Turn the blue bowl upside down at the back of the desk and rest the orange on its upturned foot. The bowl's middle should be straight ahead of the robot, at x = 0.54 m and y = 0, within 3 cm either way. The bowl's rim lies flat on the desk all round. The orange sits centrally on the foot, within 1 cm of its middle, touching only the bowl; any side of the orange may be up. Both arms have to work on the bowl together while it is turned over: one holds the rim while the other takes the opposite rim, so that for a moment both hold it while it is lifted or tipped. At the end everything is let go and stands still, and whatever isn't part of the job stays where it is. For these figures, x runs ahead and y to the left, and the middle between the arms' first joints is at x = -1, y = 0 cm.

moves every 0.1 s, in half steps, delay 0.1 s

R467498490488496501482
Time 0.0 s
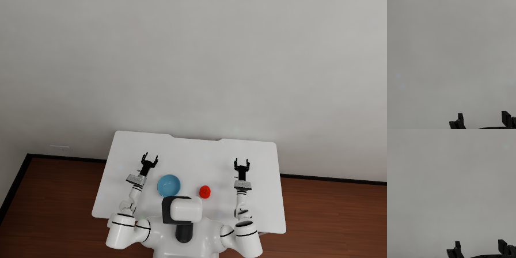C560 R582836389511500599599503489062e571784291 L440827393531497595595510469062e421785286

R435496482476492501482
R406478475464488504488e637410542
R394468468456488504500e607408544
R376472463452484505500e571418546
R372478461452484505500e535434550
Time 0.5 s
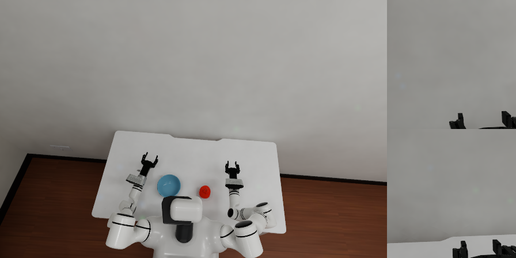C560 R558835382501531595600502498045e587771299 L440827393531497595595510469062e421785286

R386488462456486506500
R392496460458488504500
R389500454460488504500
R387504450460488504500
R385510442458486504500
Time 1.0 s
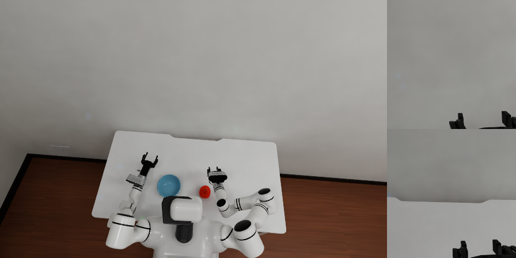C560 R532835372491561579600506507045e586761311 L440827393531497595595510469062e421785286

R384508440460486504500
R388512436462486502500
R388514434462486502500
R392514434462488504500
R392514434462488504500
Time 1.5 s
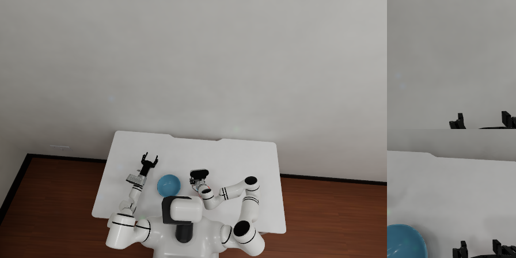C560 R502838355481586548598513516045e569757323 L440827393531497595595510469062e421785286

R411512443468490502500
R425508452476492501500
R460506474486496501500
R485502489
hold
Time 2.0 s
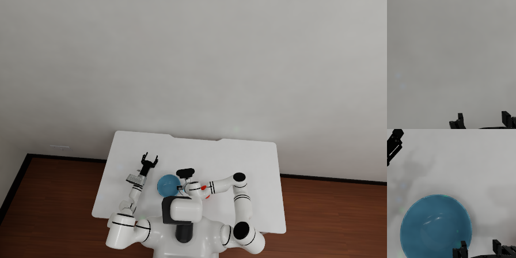C560 R488840346478593530597517519045e557755326 L440827393531497595595510469062e421785286

hold
hold
R487522519500500500490
R476544539500500500490
R476554533500500500493
R477554519
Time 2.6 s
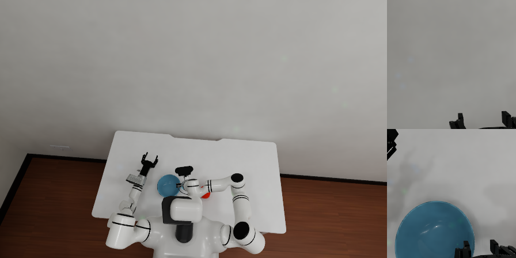C560 R485847352478593531597517518035e554757325 L440827393531497595595510469062e421785286

R482544509
R488534505
R494518500
R498508498
hold
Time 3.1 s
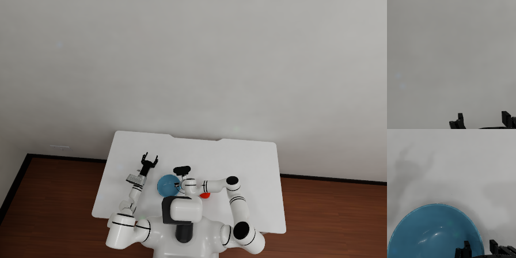C560 R482854354478593530597517518035e550760323 L440827393531497595595510469062e421785286

Re500494504
Re500492504
hold
hold
hold
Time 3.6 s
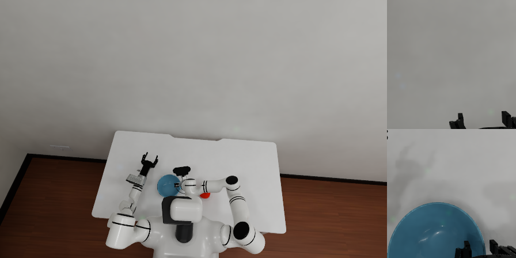C560 R482854353478593530597517519035e550760324 L440827393531497595595510469062e420785285

R502500502500500500465 L508492494490498501465
R500500500500500500465 L515484489480496501465
R500500500500500500478 L519476477470494504477
L520472473464494506495
L524470471462494506500
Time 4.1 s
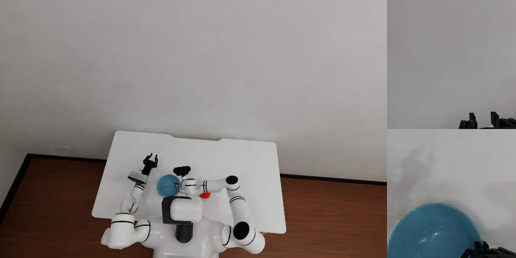C560 R483854354478593530597517518005e550760324 L445823391529513595595506470028e416785269

L524468473462492506500
Re498488508 L526468472460492506500
Re498486508 L528468472460494504500
R506476504506498502496 L533468474462496504500
R513452509512500503496 L537470474462496504500e505512586
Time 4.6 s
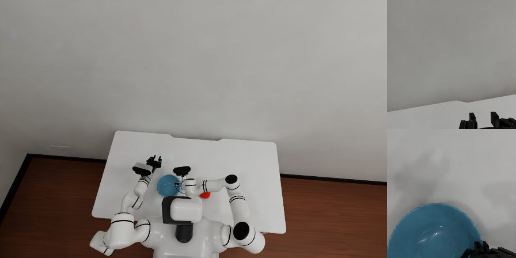C560 R482853354477592531597517519005e551758325 L451815384521547586597500476028e408780267

R527426524524500505496 L539472476462494504500e522514613
R538408532534502504496 L543474476462494502500
R548424539542502506496 L545474477462496502500
R550444541546500507496 L547478475462496502500
R556464537546500507496 L549484475462496502500
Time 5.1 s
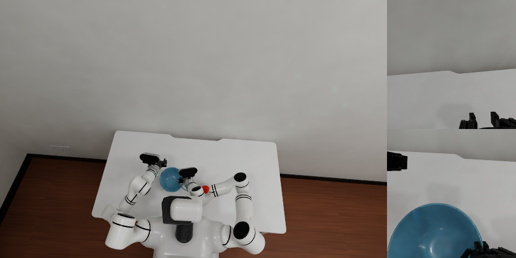C560 R492834361473576559596516523005e562757324 L461809376514577562599495484028e416779299

R550470535546500507496 L549488475462496504500e553444617
R550478533544502507496 L549494475462498504500e546436602
R548480531545500509496 L545496477462498506500
R550482531544500507496 L545500475462494504500
R550482531544500507496e518532465 L550502471462496502500e547440555
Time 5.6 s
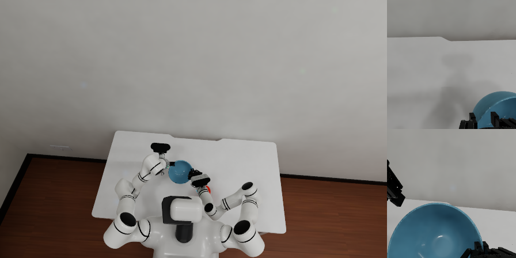C560 R503827370469547583595513528005e572765316 L471809370509593535599494491028e429767322

R548482531546500507496 L548504471462496502500e537436550
R542482530546498505496 L541502478464496504500
R533486522538498506496 L537502482470496504500
R527488516532498506496 L531502484474496503500
R510496507516498503496 L519502489486498501500e513470513
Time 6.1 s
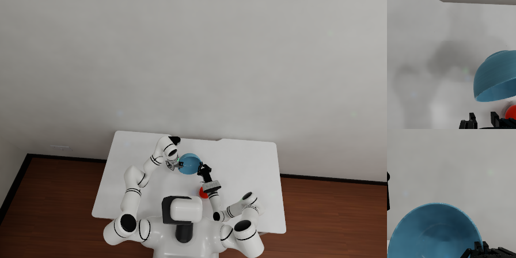C560 R516822379469509595595507530005e573774308 L481810364505600505600495498028e440755332

R496502498 L508498498e496486508
R490502497 L498498502
R492502496
R494502498
R494502498
R494502498
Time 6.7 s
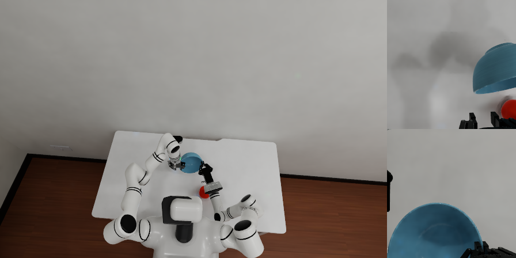C560 R517822380469504595595506531005e572776306 L483810363505600501600495498028e442752333

hold
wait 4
L501528510502502502500
L501556520
L499558522502502502500
L497546526
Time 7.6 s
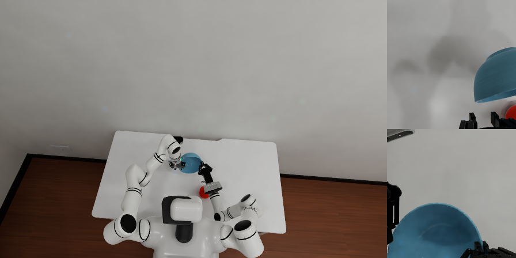C560 R517822379468505595595506531005e572776306 L483818367504600503600496497028e442753332

L499534524
L499524520
L501512510
L500504502
Le496492504
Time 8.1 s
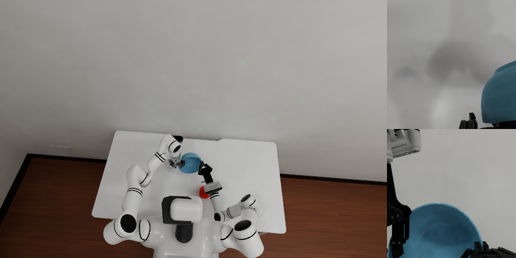C560 R517822379468505595595507531005e572776306 L482823371504600503600496497028e442754332

Le496492504
hold
hold
hold
hold
L502500500500500500472
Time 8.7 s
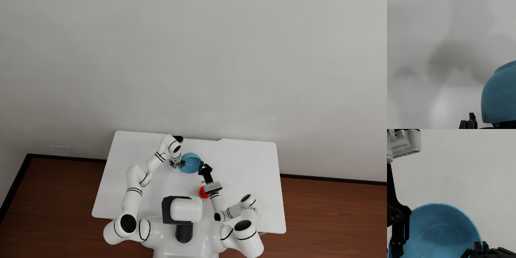C560 R517822379468505595595507531005e572776306 L482823371504600503600496497028e442753332

L500500500500500500472
L500500500500500500484
L498500500500498500494
L498500500500498500494
L498500500500500500494
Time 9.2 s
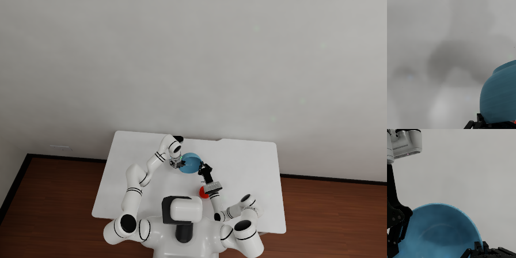C560 R516822379468504595595507531005e572776306 L483823371504600503600496497006e442753332

R502500500504500500496 L498500500504500502494
R502500500506500502496 L500500502508500502494
R502502500512502501496 L500500502512500503494
R502500500518502503496 L498500502518500503494
R500500498518500503496 L498500498518502503494
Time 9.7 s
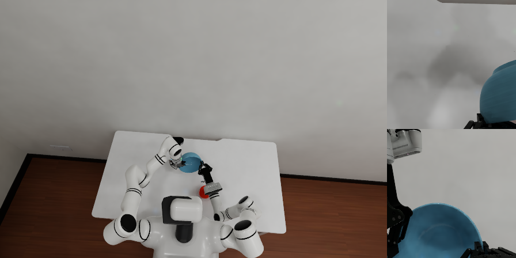C560 R516821380468497595595506532005e569778304 L483823371503599510600497497006e441755331

R500502496514500501496 L498502498514502503494
R502502498508502500496 L500502498508500502494
hold
Le494494504
Le494494504
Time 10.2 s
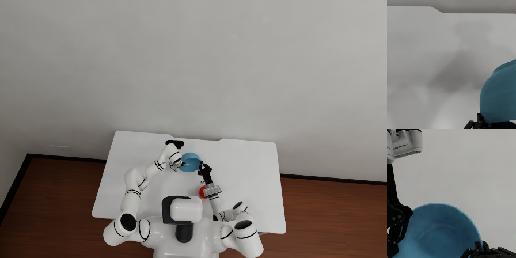C560 R516821379469489594595504532005e563783299 L482823371502598518600499497006e439759329

hold
hold
hold
hold
R502502498500500500540
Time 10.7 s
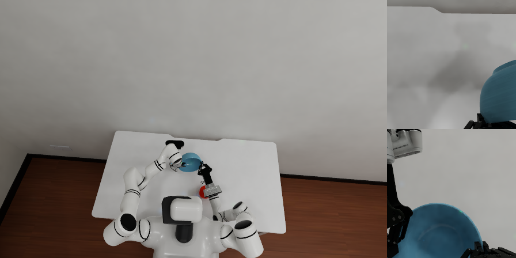C560 R516821379469489594595504532005e563783299 L482823371502598518600499497006e438758330

R502502498500500500540
R503500484500498500535
R504500472500498502516
R513502455500500500505 L499508518512506501495
R517504443 L496518536524512503495
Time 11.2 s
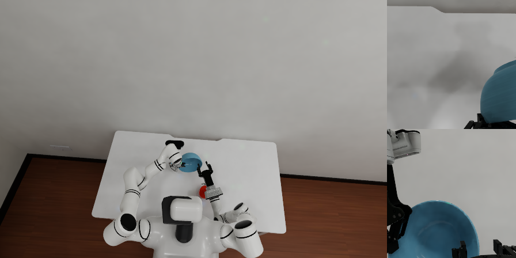C560 R518822374469490595595504531047e566783297 L482824373502598522600499495006e436759329

R520510433494496496500 L489528551534518504495
R524516427488494493500 L489532557538522504495e453528477
R528518428479494489500 L487534559540522504495e450528473
R526522430473492487500e574470494 L484532563542520506495
R526524436471490486500e570464500 L485534561542520506495
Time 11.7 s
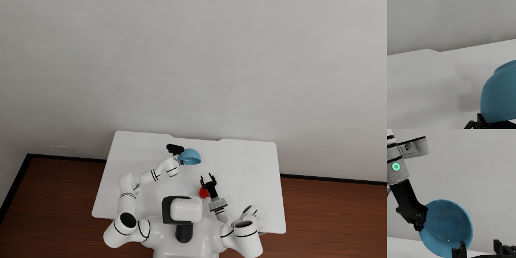C560 R523827358465503594594502535048e576781294 L480830386504586550598507479005e428765323

R527526440471490484500 L487534559540522504495
R523524445471492484500 L485540557540520504495
R521522447471492484500 L481542559542520506495
R519524447469490486500 L487550555540522506495
R521524449469490486500 L491558553538522506495
